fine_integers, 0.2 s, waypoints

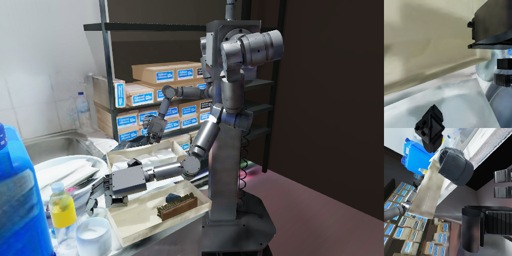R 399 -155 44, 22 98 0, 14 -3 99, 113, tips -60 -33 151, -97 -161 147, -73 -182 144, -6 -90 64. L 443 408 33, 8 -40 -91, 78 60 -19, 117, tips -61 52 145, -89 182 129, -68 210 123, -11 105 32. Base. Camera 224 1184 581, -5 -94 -34, -100 5 0
39899,-15520,4401,3970,21553,21807,11263,-6024,-3327,15109,-9703,-16136,14709,-7301,-18191,14368,-569,-9012,6383,44324,40770,3311,12046,25788,-4920,11741,-6099,5176,14543,-8855,18201,12887,-6824,21042,12344,-1113,10484,3201,0,0,0

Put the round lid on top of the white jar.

39898,-15525,4409,3956,21528,21820,11343,-6003,-3381,15095,-9724,-16166,14707,-7320,-18219,14365,-568,-9014,6391,44665,40833,3045,12045,25697,-4853,11833,-6081,5196,14535,-8851,18194,12889,-6821,21036,12347,-1106,10483,3224,-19,13,2
